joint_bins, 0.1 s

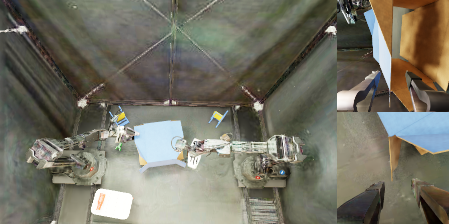R joints -8 -7 26 7 51 6, 24 -87 158, -5 33 -94, 95 -27 -15, 27. L joints 59 -16 71 -114 53 55, 151 189 152, 14 -94 -31, -8 31 -95, 43. Camera -234 23 1239, 44 -1 -90, 2 -100 1

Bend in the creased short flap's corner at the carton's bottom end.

128 128 128 128 128 128 129 125 130 127 125 127 129 216
